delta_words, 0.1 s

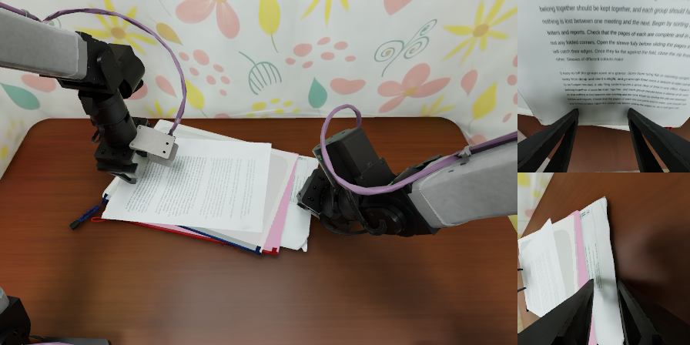R 98 499 292, -30 82 49, 82 48 -30, 31. L -246 495 369, -1 100 0, -10 0 -100, 63. Camera 520, 0 81 58, 100 0 0

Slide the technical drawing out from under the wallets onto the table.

R left 11 up 11 near 3 tipnear 2 ccw 6 tipleft 11 L down 10 near 4 tipnear 1 close 1
